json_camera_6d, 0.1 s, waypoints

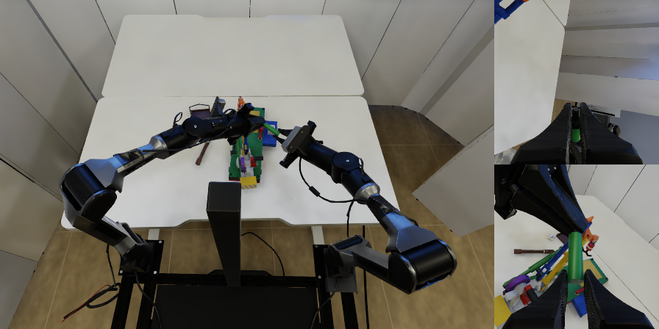R 93 -85 825, -65 -43 63, 58 -81 4, 13. L 36 -123 822, 80 -20 57, 37 -59 -72, 5. Camera 968, 2 -50 -87
{"right": {"position": [0.093, -0.085, 0.825], "rotation": [-0.495, -0.392, -0.776, 0.579, -0.814, 0.043], "gripper": 0.013}, "left": {"position": [0.036, -0.123, 0.822], "rotation": [-0.483, -0.782, 0.394, 0.366, -0.589, -0.720], "gripper": 0.005}}

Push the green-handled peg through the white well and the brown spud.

{"right": {"position": [0.094, -0.085, 0.825], "rotation": [-0.496, -0.388, -0.777, 0.576, -0.817, 0.040], "gripper": 0.002}, "left": {"position": [0.036, -0.123, 0.822], "rotation": [-0.477, -0.780, 0.405, 0.370, -0.596, -0.712], "gripper": 0.000}}
